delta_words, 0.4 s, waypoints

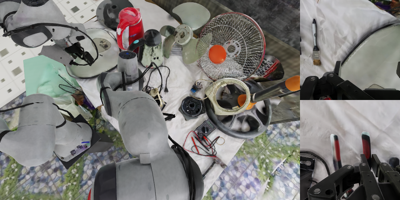R -130 827 257, -11 96 -27, -93 -1 36, 14. L -345 667 422, 0 100 0, -91 0 42, 88. Camera 875, 0 95 30, 100 0 0

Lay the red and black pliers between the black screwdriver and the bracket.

R down 28 away 4 tipnear 1 ccw 1 close 14 L down 1 tipaway 0
